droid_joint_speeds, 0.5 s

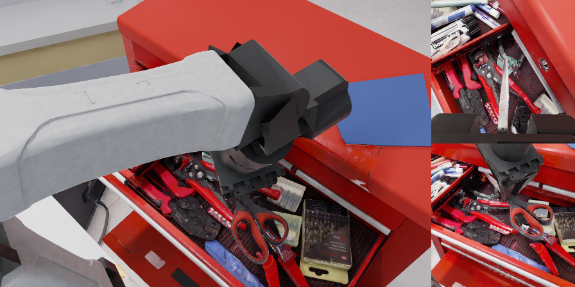R joints -17 79 63 -67 -27 -76, 241 -33 113, 25 40 -88, 87 -49 2, 15. Camera 9 -192 605, 44 39 -81, 66 -75 0

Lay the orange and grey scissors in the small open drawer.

[0.55, 0.04, 0.09, 0.01, -0.01, 0.14, 1.00]
